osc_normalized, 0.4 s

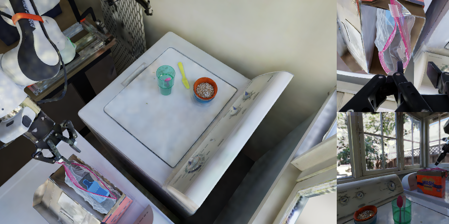R 665 -296 287, 57 3 -82, -22 97 -12, 37. Camera 1019 -249 984, -30 33 -89, 74 67 0

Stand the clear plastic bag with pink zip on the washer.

[-0.002, 0.001, -0.001, 0.004, 0.002, 0.000, 0.12]
